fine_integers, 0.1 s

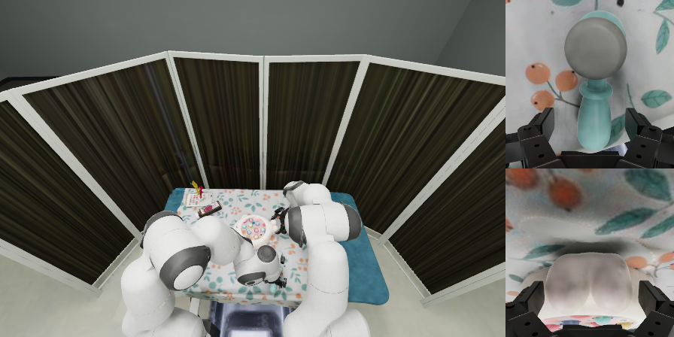R 512 -132 42, -16 68 -71, -98 -22 1, 85. L 213 -113 33, -3 -11 -99, -32 -94 12, 65. Camera -96 -54 1139, 70 4 -72, 3 -100 -3
51176,-13245,4158,-19826,15923,8211,8499,21279,-11265,3260,29847,-4960,-152,6545

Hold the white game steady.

51895,-13174,3437,-19817,15773,8162,8500,20904,-11580,2541,29776,-4976,-375,6539
